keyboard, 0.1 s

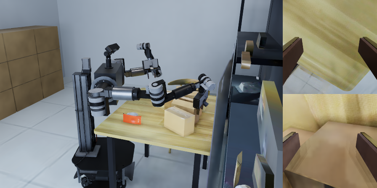R 416 722 1635, 9 93 36, -59 34 -73, 56. L 97 659 2271, 12 99 -12, -97 9 -21, 56. Base. Head -19 45. Camera 828, 0 34 94, 100 0 0

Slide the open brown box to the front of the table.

R> a1 f1 x1 L> a2 f1 s5 q1 x1
